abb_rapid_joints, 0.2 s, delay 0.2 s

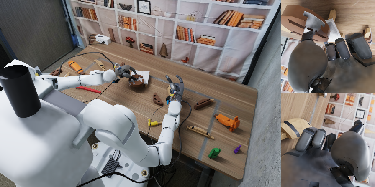R joints -48 -30 -20 -76 36 13 2, 664 -199 143, 46 89 4, -79 39 48, 95, tips -75 -111 230, -76 -227 227, -28 -136 138, -7 -141 132, 7 -152 120. L joints 31 34 53 -104 3 48 18, 627 47 74, 25 -54 -80, 82 56 -12, 42, tips -67 142 222, -70 198 222, -32 148 126, -15 158 120, 5 162 111. Camera -231 -439 965, 60 31 -73, 46 -89 0
T_ROB_R: MoveAbsJ [-48.4,-30.2,-19.9,-75.8,36.0,12.6,2.0], vmax, fine, tool0;
T_ROB_R: g_MoveTo 95.0;
T_ROB_R: Set_thumb [-74.9,-110.7,229.8];
T_ROB_R: Set_index [-76.4,-226.6,226.8];
T_ROB_R: Set_middle [-28.2,-136.2,137.6];
T_ROB_R: Set_ring [-6.8,-141.0,132.5];
T_ROB_R: Set_little [6.9,-152.1,120.4];
T_ROB_L: MoveAbsJ [30.6,33.6,53.4,-103.8,3.3,48.0,18.2], vmax, fine, tool0;
T_ROB_L: g_MoveTo 42.0;
T_ROB_L: Set_thumb [-66.8,142.1,221.5];
T_ROB_L: Set_index [-69.7,197.6,222.1];
T_ROB_L: Set_middle [-31.8,148.4,125.6];
T_ROB_L: Set_ring [-15.2,157.6,120.2];
T_ROB_L: Set_little [4.6,161.8,111.0];

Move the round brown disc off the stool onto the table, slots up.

T_ROB_L: MoveAbsJ [28.9,44.3,56.4,-104.4,3.8,28.9,8.5], vmax, fine, tool0;
T_ROB_L: g_MoveTo 0.0;
T_ROB_L: Set_index [-69.5,197.3,222.1];
